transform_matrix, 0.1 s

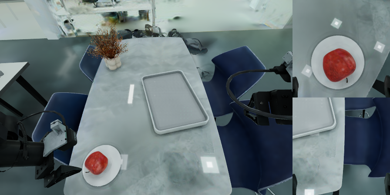R 274 -270 319, 48 1 -88, 1 -100 -1, 98. L 202 259 185, 26 -52 -82, -87 -49 4, 98. Camera 71 7 616, 64 7 -77, 4 -100 -5
right matrix: 0.879 0.012 0.476 0.274 0.008 -1.000 0.011 -0.270 0.476 -0.005 -0.879 0.319; gripper: 0.098
left matrix: 0.416 -0.872 0.257 0.202 -0.702 -0.488 -0.519 0.259 0.578 0.036 -0.815 0.185; gripper: 0.098

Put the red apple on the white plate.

right matrix: 0.879 0.012 0.477 0.274 0.008 -1.000 0.011 -0.270 0.477 -0.006 -0.879 0.319
left matrix: 0.403 -0.877 0.263 0.201 -0.720 -0.481 -0.501 0.261 0.565 0.013 -0.825 0.190
